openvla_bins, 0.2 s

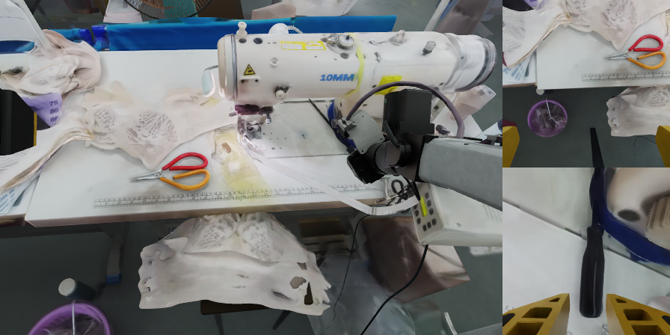R 243 -17 623, 5 -1 100, 84 -54 -5, 23. L -296 -36 305, -6 8 99, 100 -3 6, 94. Camera 554, 4 -56 -83

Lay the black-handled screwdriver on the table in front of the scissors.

128 128 128 128 128 128 65 128 128 128 128 128 128 255
